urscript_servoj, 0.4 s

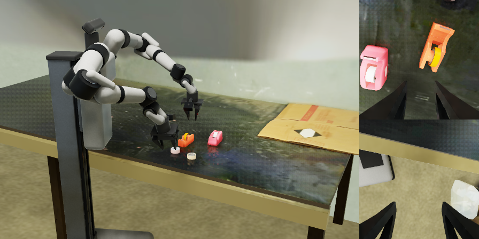R joints -48 76 -68 -141 18 50 -29, 328 -139 140, 18 25 -95, 98 -17 14, 53. L joints -54 67 -66 -121 -11 37 -67, 393 229 138, 1 2 -100, -99 10 -1, 33. Camera 552 -1685 830, -11 93 -34, 99 12 0
servoj([-0.8314, 1.3219, -1.1917, -2.4650, 0.3126, 0.8803, -0.5023]) # right
rq_move(105) # right
servoj([-0.9430, 1.1768, -1.1554, -2.1089, -0.1935, 0.6454, -1.1644]) # left
rq_move(163) # left

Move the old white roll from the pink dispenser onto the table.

servoj([-0.7872, 1.3255, -1.1885, -2.4375, 0.4527, 0.7572, -0.2838]) # right
rq_move(101) # right
servoj([-0.9067, 1.0682, -1.0592, -1.8705, -0.2540, 0.4301, -1.2388]) # left
rq_move(165) # left
